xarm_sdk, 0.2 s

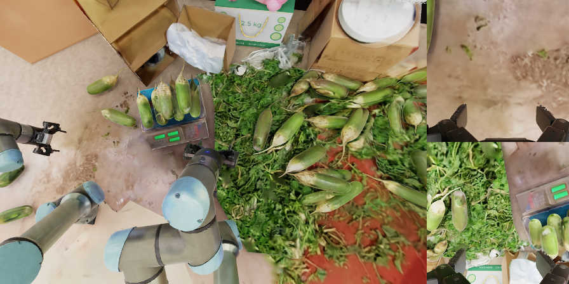R 368 -366 429, 48 -1 -88, 2 100 0, 87. L 320 392 171, 1 1 -100, -100 4 -1, 88. Camera 278 -426 1029, 17 11 -98, 16 -98 -8
right.set_servo_cartesian([368.1, -365.9, 429.3, -180.0, 28.9, 178.7])
right.set_gripper_position(848)
left.set_servo_cartesian([319.6, 392.4, 171.2, -179.2, 0.6, -92.0])
left.set_gripper_position(850)

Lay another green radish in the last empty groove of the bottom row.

left.set_servo_cartesian([280.4, 459.3, 162.9, -179.2, 0.4, -82.5])
